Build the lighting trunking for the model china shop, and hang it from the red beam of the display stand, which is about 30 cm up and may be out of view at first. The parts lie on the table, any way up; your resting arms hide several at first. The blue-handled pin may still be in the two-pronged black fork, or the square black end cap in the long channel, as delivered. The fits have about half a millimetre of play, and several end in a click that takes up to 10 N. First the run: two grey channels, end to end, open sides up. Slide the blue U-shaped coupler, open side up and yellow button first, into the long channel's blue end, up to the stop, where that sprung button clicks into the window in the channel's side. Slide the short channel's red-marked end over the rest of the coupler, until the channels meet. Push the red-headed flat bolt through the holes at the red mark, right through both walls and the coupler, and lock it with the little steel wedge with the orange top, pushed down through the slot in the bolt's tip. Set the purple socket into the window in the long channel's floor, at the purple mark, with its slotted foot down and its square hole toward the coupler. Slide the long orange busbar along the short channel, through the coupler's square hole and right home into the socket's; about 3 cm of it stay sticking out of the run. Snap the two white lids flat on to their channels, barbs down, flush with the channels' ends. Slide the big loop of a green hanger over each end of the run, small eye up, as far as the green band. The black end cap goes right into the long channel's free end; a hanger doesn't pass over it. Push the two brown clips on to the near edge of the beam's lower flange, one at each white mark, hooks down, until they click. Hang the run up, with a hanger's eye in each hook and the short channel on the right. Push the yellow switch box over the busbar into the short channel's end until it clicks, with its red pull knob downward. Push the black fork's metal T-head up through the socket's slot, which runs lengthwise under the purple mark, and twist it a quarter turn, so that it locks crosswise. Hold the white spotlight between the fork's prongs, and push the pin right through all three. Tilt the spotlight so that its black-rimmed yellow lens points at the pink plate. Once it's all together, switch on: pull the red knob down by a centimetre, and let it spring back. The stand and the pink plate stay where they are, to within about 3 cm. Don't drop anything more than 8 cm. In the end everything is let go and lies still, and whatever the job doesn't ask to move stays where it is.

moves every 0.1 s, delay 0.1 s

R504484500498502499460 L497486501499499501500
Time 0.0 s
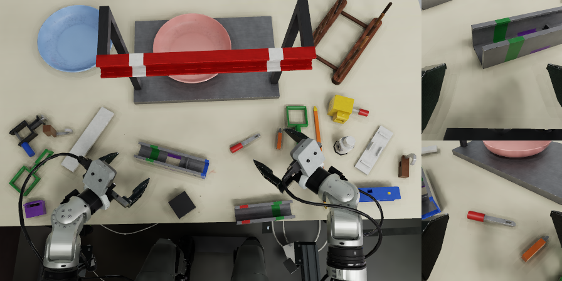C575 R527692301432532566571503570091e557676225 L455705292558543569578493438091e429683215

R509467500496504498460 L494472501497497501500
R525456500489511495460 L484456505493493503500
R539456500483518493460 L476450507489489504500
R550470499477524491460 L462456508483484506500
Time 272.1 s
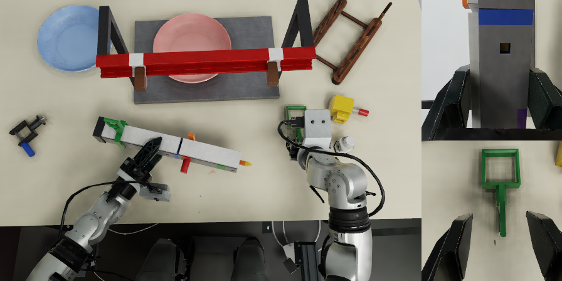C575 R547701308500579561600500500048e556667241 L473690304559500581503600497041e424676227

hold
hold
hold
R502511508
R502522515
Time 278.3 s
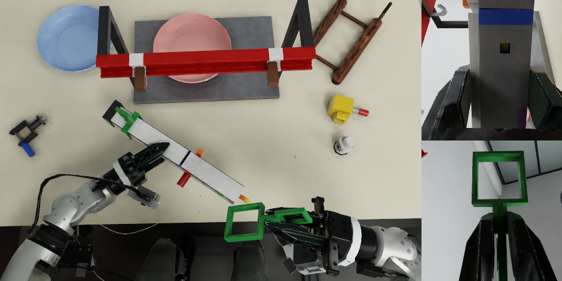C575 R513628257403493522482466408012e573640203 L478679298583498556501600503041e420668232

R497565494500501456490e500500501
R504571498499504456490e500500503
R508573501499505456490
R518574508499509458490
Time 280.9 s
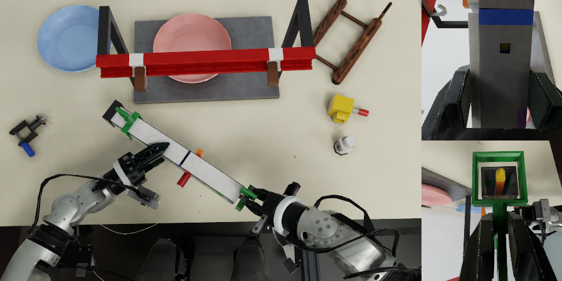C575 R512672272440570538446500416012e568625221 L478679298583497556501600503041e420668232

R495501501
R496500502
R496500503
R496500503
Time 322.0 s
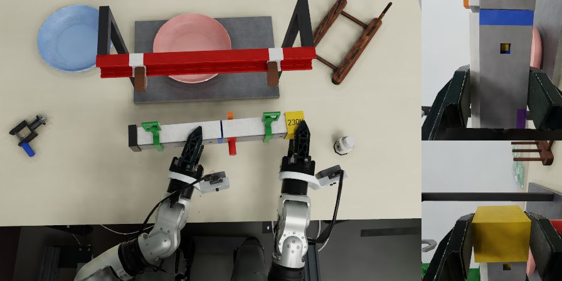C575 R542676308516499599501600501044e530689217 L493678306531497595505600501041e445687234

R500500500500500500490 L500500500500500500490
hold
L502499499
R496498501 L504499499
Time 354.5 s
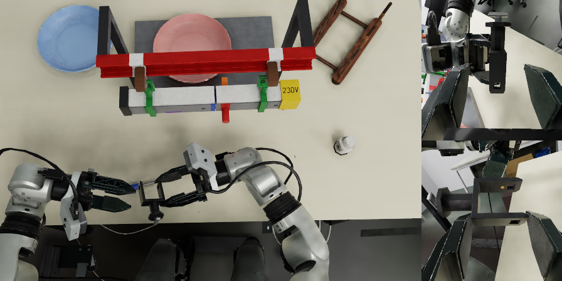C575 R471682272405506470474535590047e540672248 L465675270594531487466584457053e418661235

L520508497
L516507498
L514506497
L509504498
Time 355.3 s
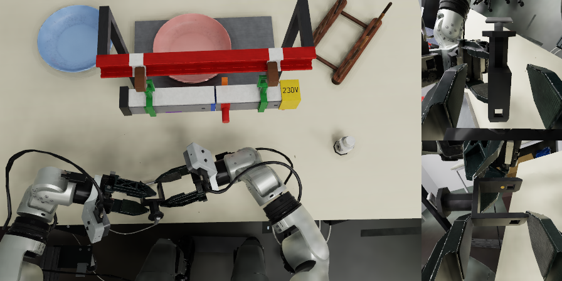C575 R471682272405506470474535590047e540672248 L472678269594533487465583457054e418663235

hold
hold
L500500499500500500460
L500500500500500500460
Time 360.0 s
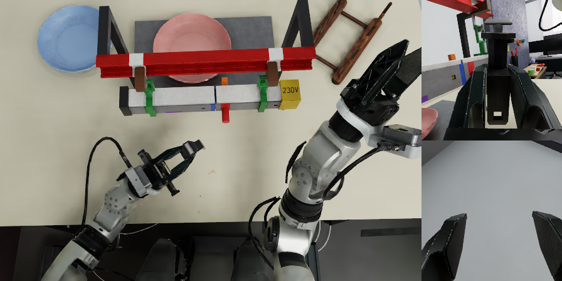C575 R563598305552430549569568524059e531668254 L491669295576459550558506418018e433682232

R546523499493515536500 L513522518481485494490
R540531498493513536500 L512525517482484496490
R537535496493512537500 L511526517483483498490
R530545495493509537500 L509528515485481501490
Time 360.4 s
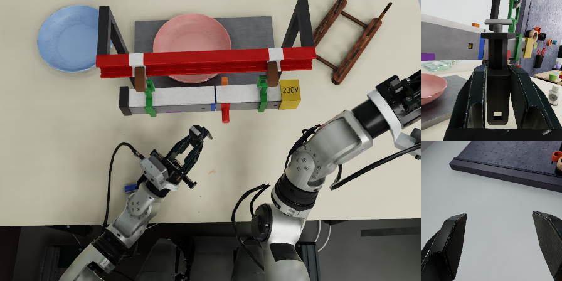C575 R580609303586468540531595510059e526661258 L494677303559468574573483434018e439685231

R526549494493508538500 L506532515486480504490
R519554494493505538500 L502532513489480508490
R516554493493504538500 L499531512491479510490
R513554493494502537500 L495524512495478512490
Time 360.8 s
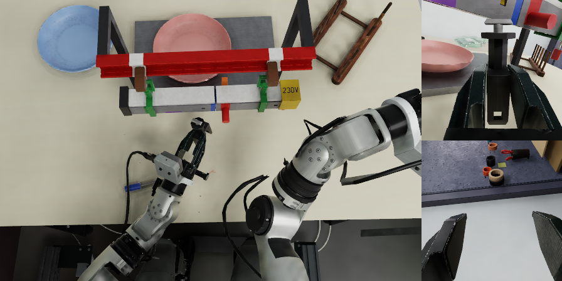C575 R590631300592518534480598504059e525656260 L492689309537485592590479461018e446688231

R509553494495500537500 L493518513498478512490
R505553496495498538500 L487509513504479512490
R501552498495497539500 L482502513508479511490
R496549499495495538500 L483492511512483509490
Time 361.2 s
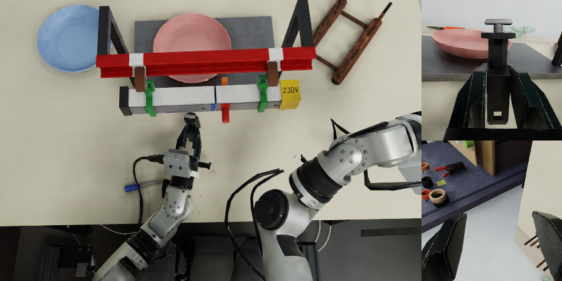C575 R594653297572563531434575501059e528651261 L486694315510489599599490489018e453688234

R491550501495493538500e516480502 L484487509513486509490
R479544503497490537500e512481502 L489485506511491507490
R469540505498487537500 L494484504510494506490
R462538506499485535500 L501488501507498504490
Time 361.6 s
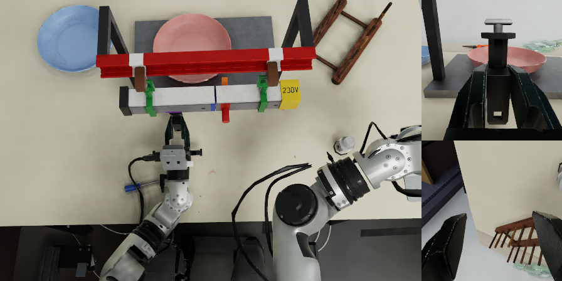C575 R587672297528589535406533493059e534646262 L478691319495478597600498505018e456687237

R460535509501484534500 L507491499504501503490
R468533513501486523500 L510494498503503501490
R479531514500490513500 L511494498502503501490
R492518509499494502500 L510495498502503501490
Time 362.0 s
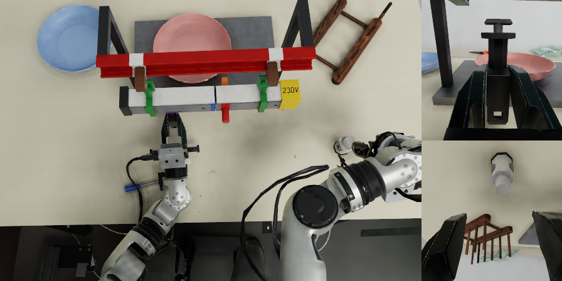C575 R575687300490592539402498480059e537645261 L477690319492476597600499507018e456686238

R499504506500497498500e501496500 L511494498502504502490
R504496502500498495500e499493501 L509496498502503502490
R505495500498498495500 L507498498
R508495499498499494500 L503499499
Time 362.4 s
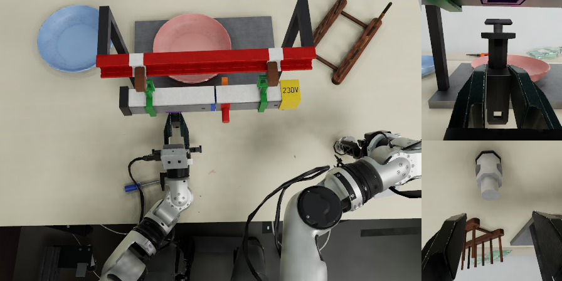C575 R573690302487591540402495479059e537645261 L479689319495474596600500505018e457686238

R507493500499498495500
R506493501499499495500
R503495501499499497500
R502497500
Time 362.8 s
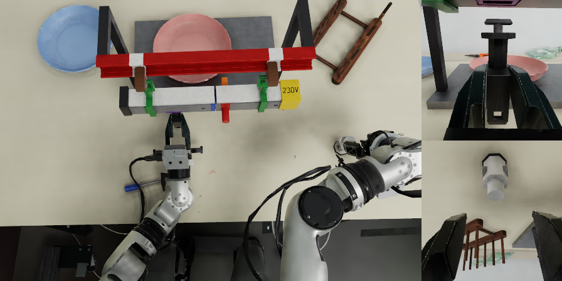C575 R575688302490592538402499478059e538645261 L479689319496474596600500505018e457686238

hold
hold
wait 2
L498498500
L497496499
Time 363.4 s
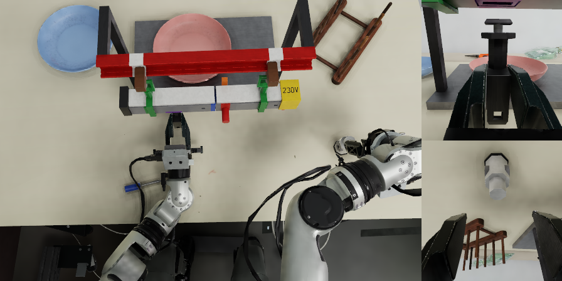C575 R575688302491592538402499478059e538645261 L479688319496474596600500504018e456686238

L498495499
L498497499
L499498499
L499499500
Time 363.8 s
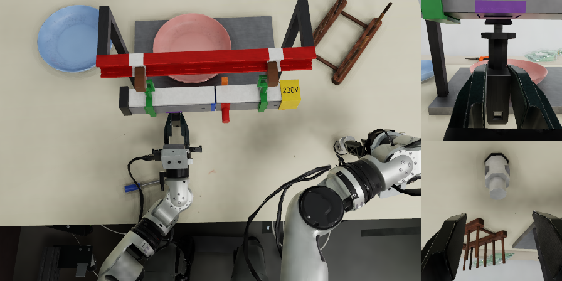C575 R575688302491592538402499478059e538645261 L479686318496473596600500504018e455687238

L498499500
L498500500
L498499500
L498500500
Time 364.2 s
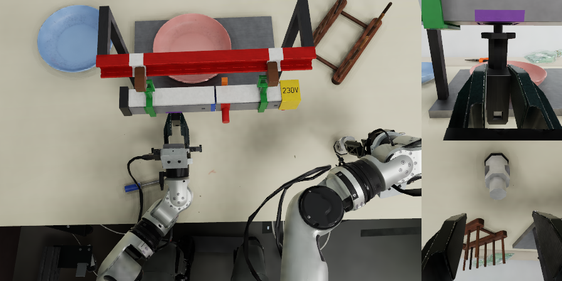C575 R575688302491592538402499478059e538645261 L479685318496473596600501504018e454687238

L498500500
L498500500
L498499500
L499498500
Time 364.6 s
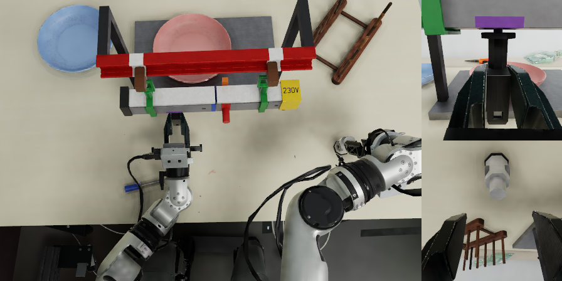C575 R575688302491592538402499478059e538645261 L479684318497473596600501504018e454687237

L498498500
L498498500
L498499500
L498499500
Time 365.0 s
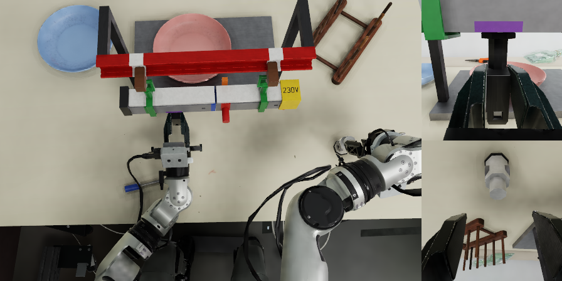C575 R575688302491592538402499478059e538645261 L479683319497474596600501504018e454687237

L498499500
L498499500
L498499500
hold
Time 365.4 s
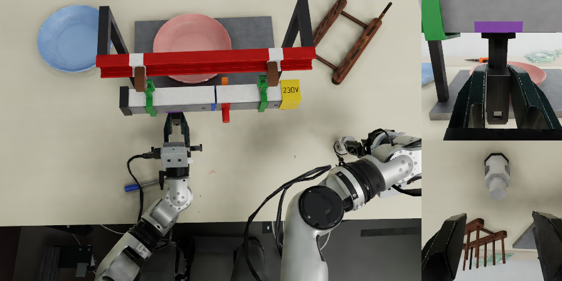C575 R575688302491592538402499478059e538645261 L479683319496474597600501504018e453687237

hold
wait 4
R499513505 L500499500500507500490
R497525509 L500499500500515501490
R495530510 L501499500500521501490
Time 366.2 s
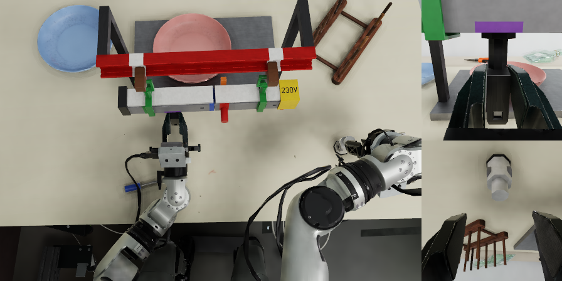C575 R575691303492592537402500478059e539646261 L478683319502474597600501498018e451687237

R494527510 L503499500500523500490
R496520508 L502499500500523499490
R496517507 L500499500500523499490
R496511505 L499499500499522499490
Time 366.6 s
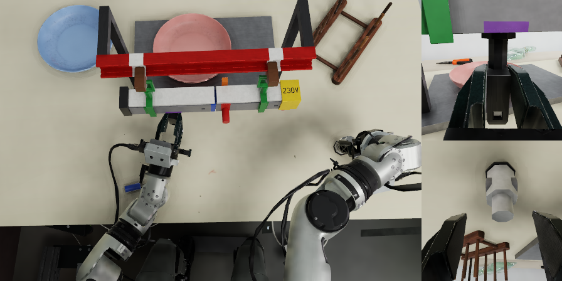C575 R575698306492592538403501478059e541649260 L480683318530475592595502470018e444685237

R496506502 L498499501499522499490
R497503500 L498499502499522499490
R498503500 L497499502500522499490
R498502500 L495500502500521500490
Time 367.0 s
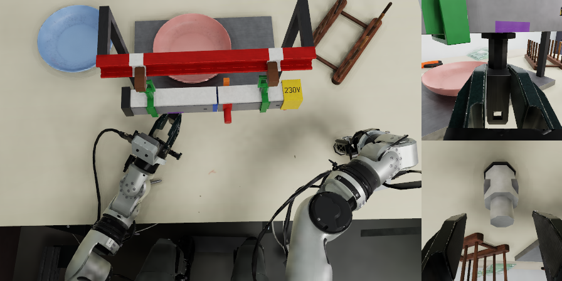C575 R574699306492592538403500478059e542649259 L481683318555475580583501444018e441683239

R498502500 L495500502500521500490
R499502499 L495500502499513500490
R499502500 L494500503499504499490
L496500501
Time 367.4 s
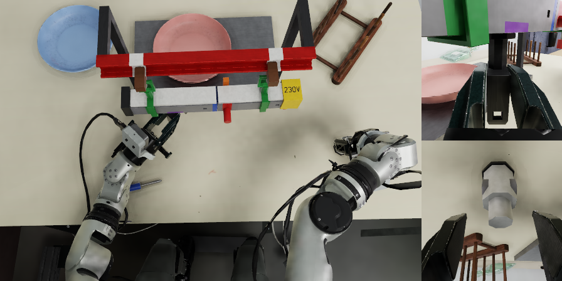C575 R574700306491592538402499478059e542649259 L481683318568475569571501430018e441680243

L496500502
L497499502
L497499502
L498499502
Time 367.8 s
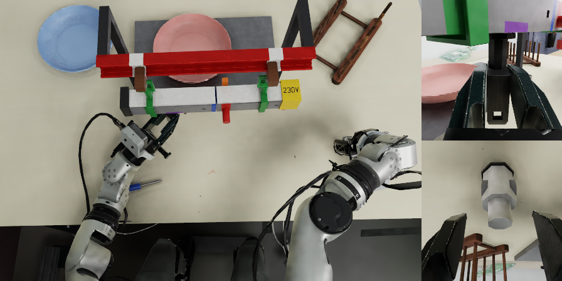C575 R574700306491592538402499478059e542649259 L480683318568475569571501430018e441680243

L498499502
L499500501
L499500501
hold
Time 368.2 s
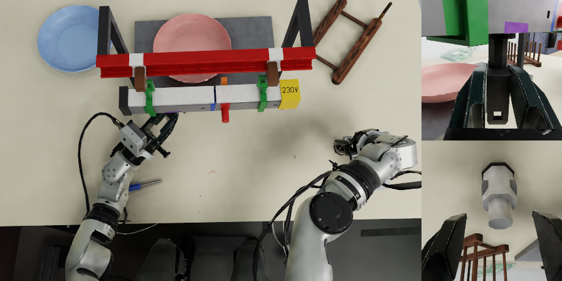C575 R574700306491592538402499478059e542649259 L480683318568475569571501430018e441680243

hold
hold
hold
R500500500501499500460 L501500500500500500526
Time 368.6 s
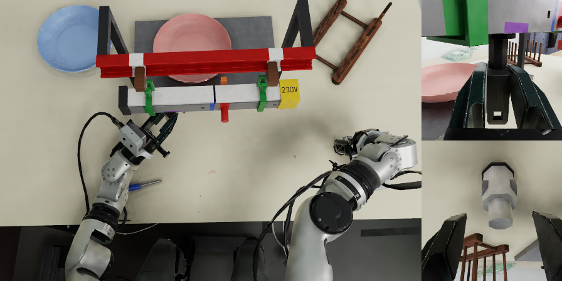C575 R574700306491592538402499478059e542649259 L480683318568475569572501430018e441680243

R500500500501500500460 L501499500500500500526
R500500500501500500460 L500500500500500500521
R499500500500500500473
R499500500500499500481 L500502500
